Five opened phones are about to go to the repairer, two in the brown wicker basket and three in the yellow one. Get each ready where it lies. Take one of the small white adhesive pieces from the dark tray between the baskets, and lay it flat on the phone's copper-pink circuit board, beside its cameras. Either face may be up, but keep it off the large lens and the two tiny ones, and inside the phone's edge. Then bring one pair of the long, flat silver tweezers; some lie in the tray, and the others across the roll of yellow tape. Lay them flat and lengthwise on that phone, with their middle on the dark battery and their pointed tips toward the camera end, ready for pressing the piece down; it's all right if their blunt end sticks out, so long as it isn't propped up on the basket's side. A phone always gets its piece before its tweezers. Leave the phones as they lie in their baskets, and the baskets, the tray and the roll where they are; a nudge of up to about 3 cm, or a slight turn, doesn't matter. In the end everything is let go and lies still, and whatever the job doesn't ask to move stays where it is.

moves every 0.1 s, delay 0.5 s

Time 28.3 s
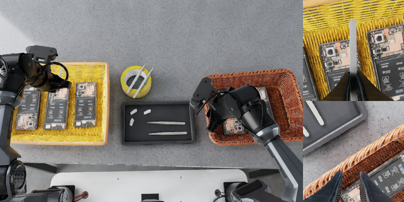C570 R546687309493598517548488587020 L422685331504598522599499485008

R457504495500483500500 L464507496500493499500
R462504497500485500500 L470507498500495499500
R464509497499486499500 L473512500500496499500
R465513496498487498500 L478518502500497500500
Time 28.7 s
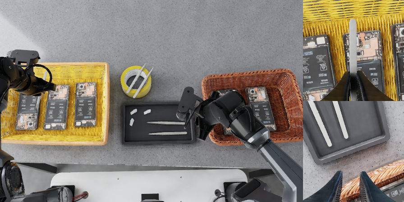C570 R536687304490598516531488594020 L410685328502598522600500493008

R466515496498487498500 L479520503501497500500
R474510500499491500500 L485514506502498500500
R480510502499494500500 L488512507503498500500
R483512504499496499500 L492512508503499500500
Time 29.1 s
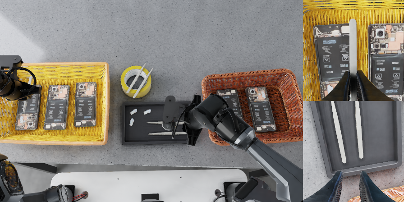C570 R527689301490599512514489598020 L401687325501598520600499500008

R484513504498497499500 L493512508
R485512505499497500500 L493511508
R486510505499498500500 L493509509
R486508504 L493508509
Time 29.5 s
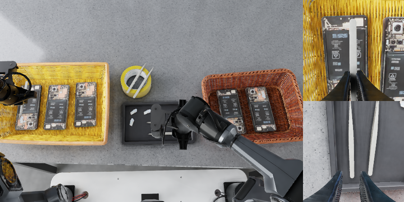C570 R521694298494600507502493600020 L397692323501598519600499502008

R487508504500498501500 L494508508
R487508504500498501500 L494508508
R487508504499498500500 L494507508
R488505504 L494505508
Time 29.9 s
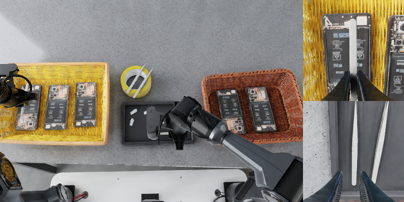C570 R520698298498600503500497600020 L396696323501598519600498502008

R490502504 L494503508
R490500504501499503500 L495502508
R490500504502499503500 L495501508
R490500504502500503500 L495501508
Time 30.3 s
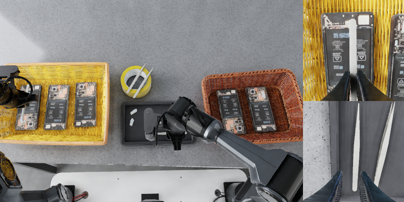C570 R519701297500600501498499600020 L396698323501598519600498502008

R491500504 L496501507
R493500504 L497499506
R495500503 L498498504
R497500501 L498497503
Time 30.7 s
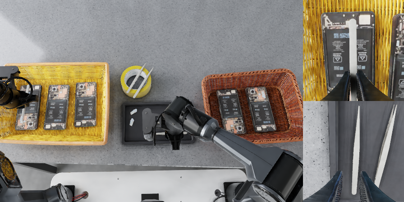C570 R518701298501600501497499600020 L395698323501598519600498502008

L499498502
hold
hold
hold
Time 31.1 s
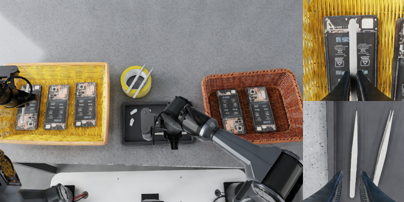C570 R516701298499600502497498600020 L395699324501598520600498503008

R499504501499499499500 L500504500
R498509502498498498500 L500507500
R499513502498498498500 L500511500
R499513501498498498500 L501513498
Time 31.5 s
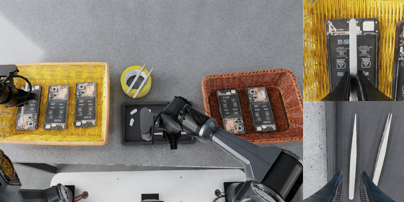C570 R516701298499600502497498600020 L394699325501598521600498503008

R500509500 L501511497
R502509499 L501509497
R503509499 L501509497
R503510498 L501510497
R504511497 L501510497
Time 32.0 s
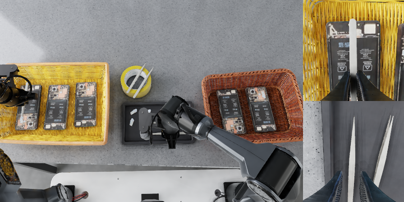C570 R515704299500600501497499600020 L394701325501598522600499503008

R504510498 L501509497
R504507497 L501507497
R504505497 L501505497
R504503497 L502504496
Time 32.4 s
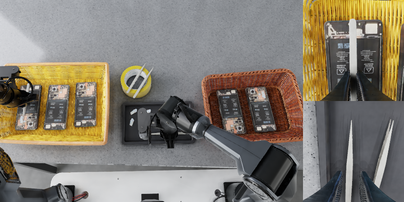C570 R515706300500600501497500600020 L394702325501598522600499503008

R504503497 L502503496
R504502498 L501502497
R504502497
R503502498
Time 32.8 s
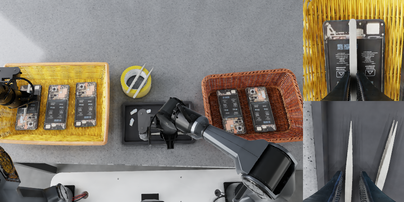C570 R515709300500600500496500600020 L394704326501598522600499503008

R502501498
R502501499
R502501499
R502501499
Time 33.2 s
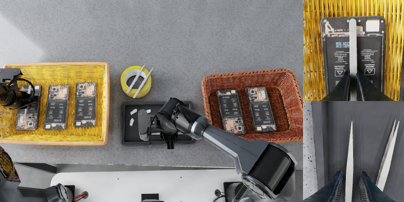C570 R515709299501600500496500600020 L394705325501598521600498503008

hold
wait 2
R501501499500500500485 L500500500500500500517
R501501499500500500485 L500500500500500500517
R501501499500500499494 L500500500500500500510
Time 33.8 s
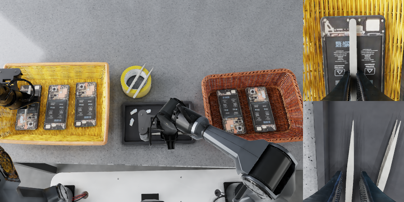C570 R515709299500600500495500600020 L394705325501598521600498503008

hold
hold
hold
R502484500501501501500 L501488500
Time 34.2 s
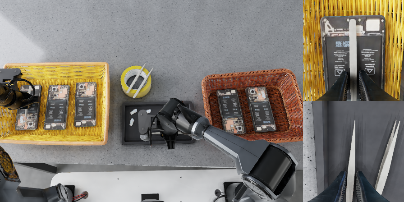C570 R515709299500600501495499600008 L394705325501598521600498503023

R502466500502501503500 L502476500
R507452502506504507500 L508467498
R508443506511507512500 L513463497499501500500
R516447509512512513500 L523468495498502500500
R524454511512516512500 L529472493497503501500
R521469510508513509500 L523481493497502501500
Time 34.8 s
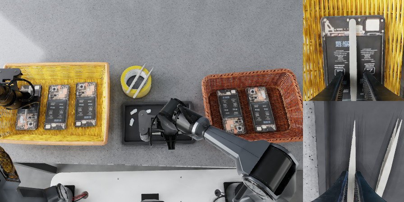C570 R516708299501600500495500600008 L394704325501598521600498503024

R524478511507515507500 L527487492498502502500
R529482513506518506500 L532490492499503502500
R524485513505516505500 L528493492499503502500
R526487514505517504500 L530498490498503501500
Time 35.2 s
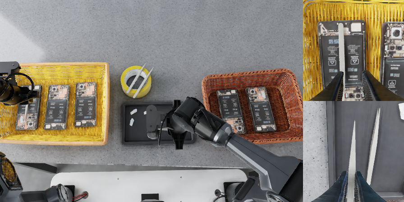C570 R521691299489599511504490599008 L401692324502598521600497501024

R530490515505518503500 L533501489497503501500
R526492513504516502500 L528502490497502501500
R528493514504517502500 L530502490497502502500
R532494515504519502500 L533502490498503502500
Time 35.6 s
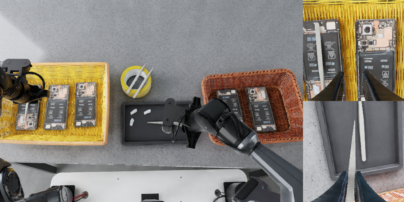C570 R530687300486598516521487597008 L411688323502598522600498497024

R527494514504516502500 L527502491498502502500
R529494515504517501500 L528502491498503501500
R532494515504519501500 L532502491498503501500
R528494514504516501500 L527503492498503501500
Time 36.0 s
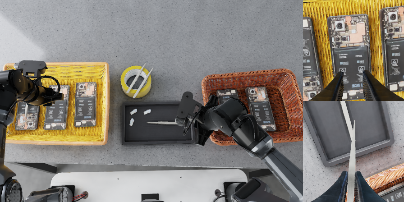C570 R538686302488597519538486592008 L422687321503598521600498494024

R530494514504517501500 L529503492498502501500
R533495515503519501500 L532503491498503501500
R529495514503516501500 L526503493498502501500
R531495514503517500500 L528503493498503501500
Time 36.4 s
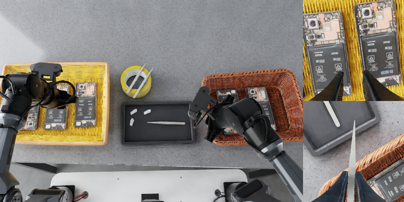C570 R548686305491597522554486583008 L434687319505598521599497489024

R535494515503518500500 L532503492498503501500
R530494514503516500500 L527503494499503501500
R532494515503517500500 L529503495499502501500
R535494516503519500500 L533503496499503501500
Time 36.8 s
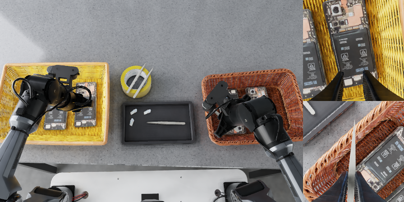C570 R558685307495597524569487571008 L445687316507598520599496485024

R530494516503516500500 L528503498
R532495517503517500500 L530503499499503501500
R536495518502518500500 L534504498498503500500
R532494517503516500500 L529504499498503501500
